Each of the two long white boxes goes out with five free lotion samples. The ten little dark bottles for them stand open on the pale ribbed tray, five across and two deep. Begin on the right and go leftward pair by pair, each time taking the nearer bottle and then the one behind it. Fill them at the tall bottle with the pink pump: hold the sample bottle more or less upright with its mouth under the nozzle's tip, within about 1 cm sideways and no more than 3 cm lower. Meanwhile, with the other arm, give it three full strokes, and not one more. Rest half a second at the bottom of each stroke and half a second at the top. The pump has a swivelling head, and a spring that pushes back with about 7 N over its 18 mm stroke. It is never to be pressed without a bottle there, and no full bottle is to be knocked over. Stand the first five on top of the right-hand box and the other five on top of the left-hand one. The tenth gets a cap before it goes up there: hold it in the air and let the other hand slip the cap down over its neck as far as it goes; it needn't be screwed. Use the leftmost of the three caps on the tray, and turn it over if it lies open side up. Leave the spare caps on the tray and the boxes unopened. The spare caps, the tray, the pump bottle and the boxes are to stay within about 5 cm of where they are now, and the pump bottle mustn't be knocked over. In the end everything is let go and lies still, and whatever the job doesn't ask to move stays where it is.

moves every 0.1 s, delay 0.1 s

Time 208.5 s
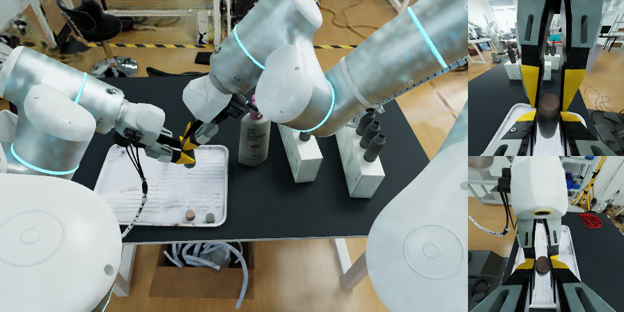C551 R472640370436577498495499600031e598519343 L476650372577563512516499401033e369533287

R500500500500500500512
L499501500
L498501500
L498501500
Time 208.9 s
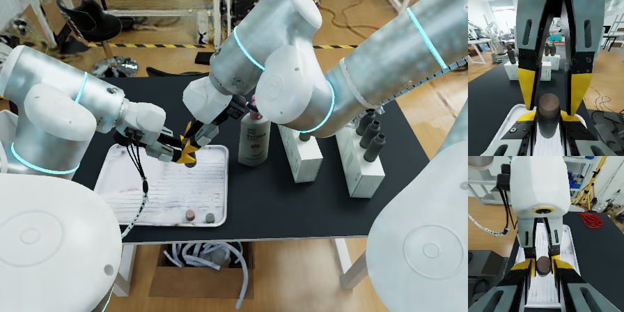C551 R472640370436577498495499600037e598518343 L476650372577563512516499401033e369533287

L498501500
L498501501
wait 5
R512488503
R524475506
R537463525
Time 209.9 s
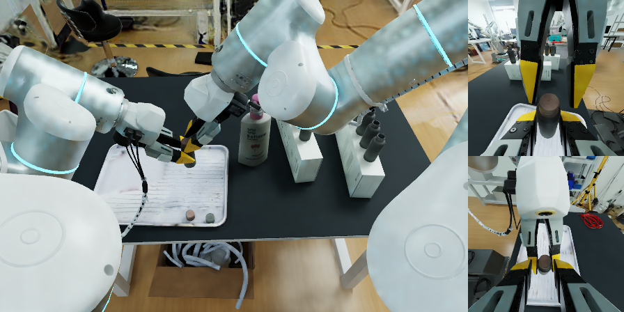C551 R477634371436577496493499600037e604515335 L476650372577563512516499401033e369533287

R543459538
R545457553501504499500 L515500502501497500490
R543458558501504498500 L530499504501494500490
R540458558501502497500 L558498499499493499490
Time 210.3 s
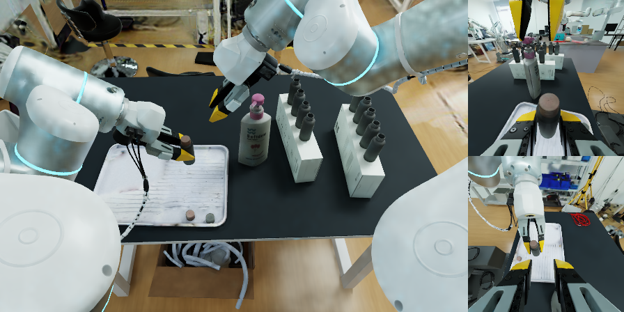C551 R494619388438578496494501600037e613509322 L480650376574564521527501404033e370538298

R541459559502502497500 L574497499499491499490
R541459559502503498500 L588496496500493498490e529542599
R541460557501503498500 L593498492499494497490e550540608
R539461555501502498500 L594499492499494497490
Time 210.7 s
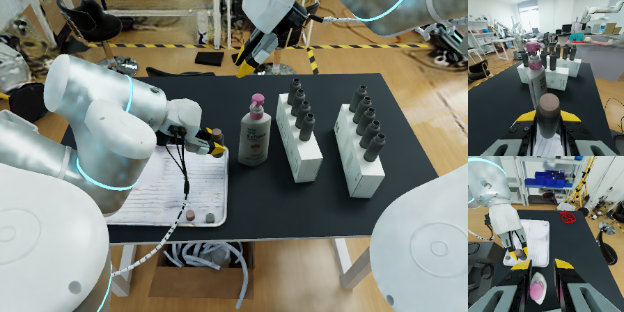C551 R508605406440580497496501600037e614505316 L502647380570563535545500410033e380548323

R537462553501502498500 L587505495500495500490
R528471541501502498500 L590506494499491500490
R519480530 L592503495500487500490
R508492513 L595504494500487499490
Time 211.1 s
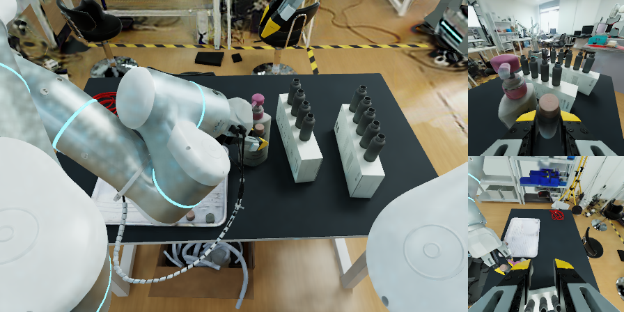C551 R519593422442582499497500600037e612503316 L526649385558564551566501425033e414559355

R502498505 L595502494500487498490
R499502499e504504503 L576500497500491498490
R499502499e504505503 L560498498500494498490
L533501501501497498490
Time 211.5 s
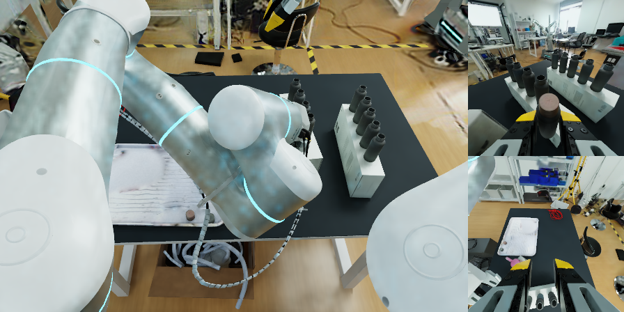C551 R520593424442582499498500600037e612504317 L552650387548563561578500438033e450569368

L522503499
L506510500
L502512500
L500508499
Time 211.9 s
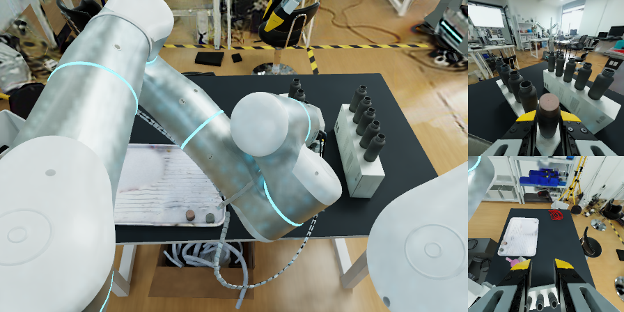C551 R520593424442582499497500600037e612504317 L556653387549562561578499438033e456571369

L500504499
hold
hold
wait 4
L500501499499500501515
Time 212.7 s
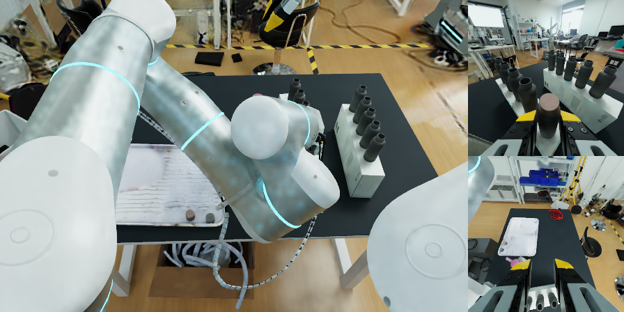C551 R520593424442582499497500600037e612504317 L556653387549562561578499437033e457571369

L500501499499500501515
L501500499500500500511
L502498499
hold
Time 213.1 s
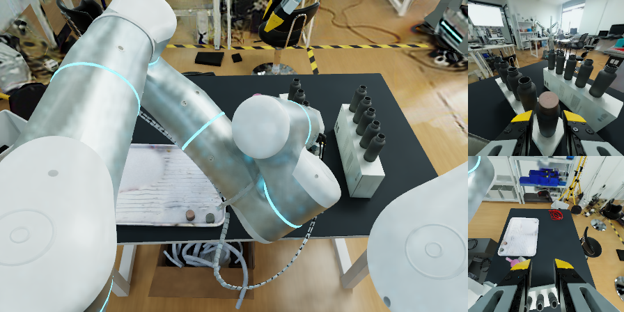C551 R520593424442582499497500600037e612504317 L556653387549563561578499437046e457571369

hold
hold
L493494491
L486489482
L477482468
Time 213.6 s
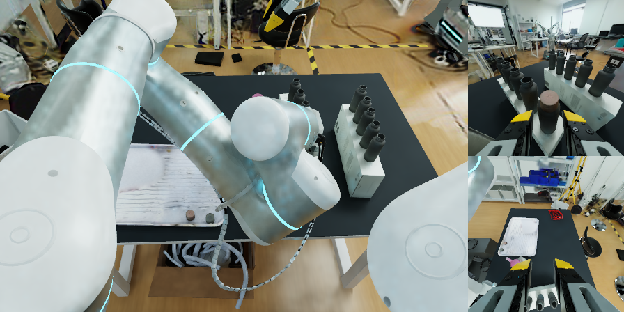C551 R520593424442582499497500600037e612504317 L552650383548562562578501438046e456570369

L470478461
L469478457
L470481457
L478486466
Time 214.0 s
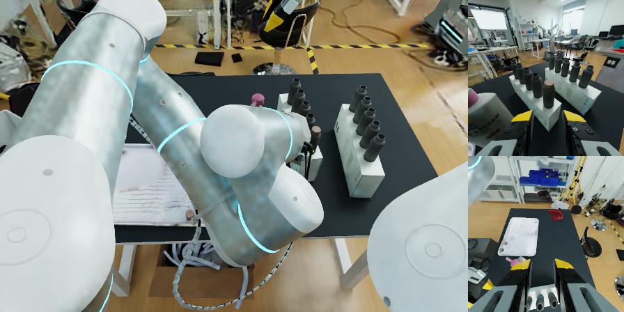C551 R520593424442582499497500600037e612504317 L540642368548562562579500438046e453569368

L484491474
L491495487
L496499494
hold
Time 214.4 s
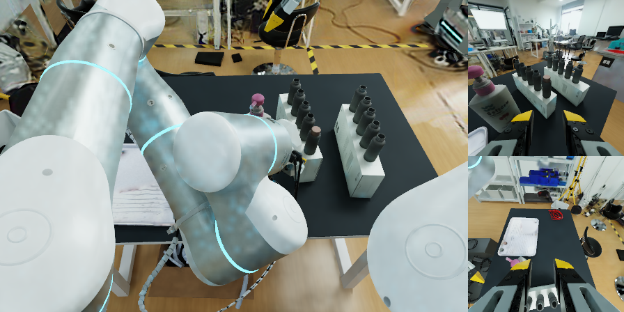C551 R520593424442582499497500600037e612504317 L537640363549563561578500437046e452569368

hold
hold
hold
hold
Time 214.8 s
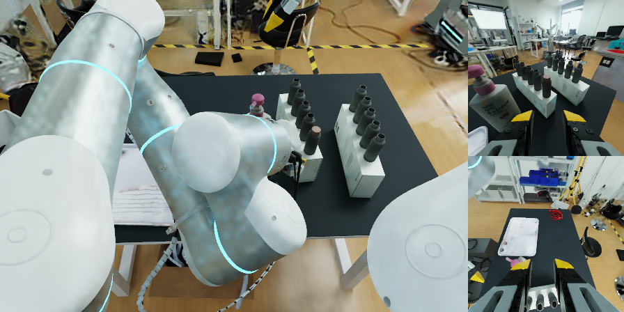C551 R520593424442582499497500600037e612504317 L537640363549563561578500437046e452569368

hold
hold
hold
hold
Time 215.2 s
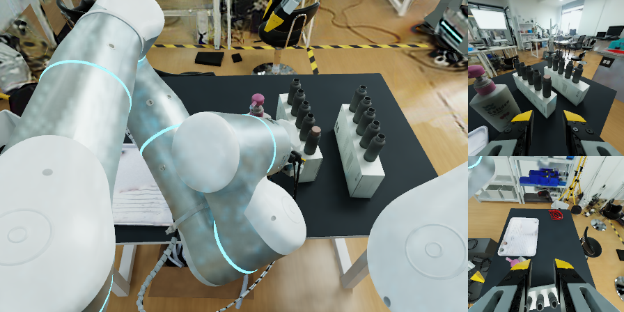C551 R520593424442582499497500600037e612504317 L537640363549563561578500437046e452569368

hold
hold
hold
hold
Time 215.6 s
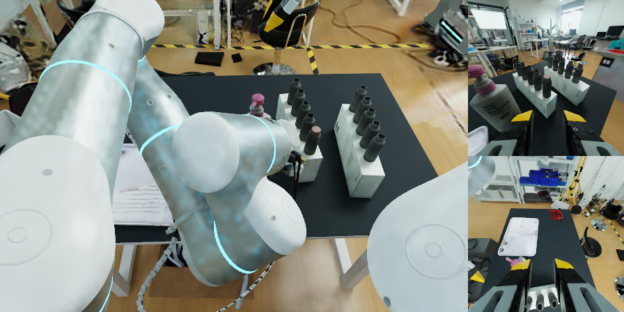C551 R520593424442582499497500600037e612504317 L537640363549563561578500437046e452569368

done
